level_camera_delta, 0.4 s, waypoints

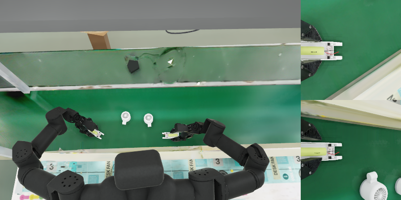R 159 1350 314, -55 83 -2, -4 0 100, 37. L -337 1352 331, 32 93 -17, -47 0 -88, 37. Camera 1353, 1 92 38, 100 -1 0

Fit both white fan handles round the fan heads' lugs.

R500498501500500500463 L500497500500500500463
